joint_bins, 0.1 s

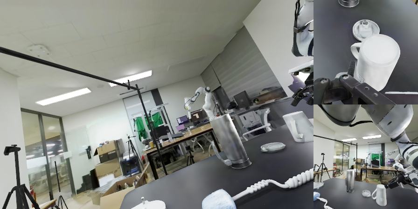R joints -34 59 -5 -69 54 95 43, 643 -254 151, 24 77 -59, 96 -26 4, 89. Camera 21 411 263, 98 -3 21, 5 -94 -34

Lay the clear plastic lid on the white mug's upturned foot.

140 118 125 115 122 141 130 255
